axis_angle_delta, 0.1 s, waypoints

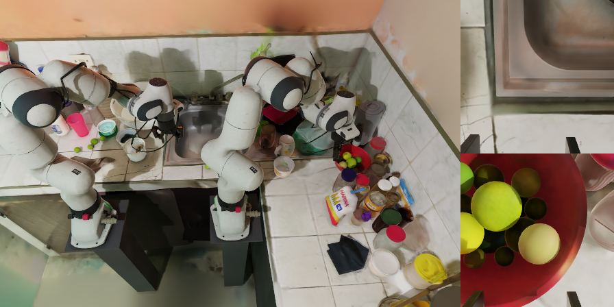R 211 -832 122, -13 -15 -98, -89 45 5, 64. L 300 -28 169, 1 2 -100, -2 -100 -2, 66. Camera -599 -267 1189, 62 -3 -78, -5 -100 0

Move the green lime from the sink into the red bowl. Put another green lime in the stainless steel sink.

right position: -0.2 5.4 0.9; rotation: 0.38 0.31 0.87 6.1; gripper: 6.4
left position: 0.2 3.9 1.8; rotation: -0.29 0.76 0.58 1.9; gripper: 6.5
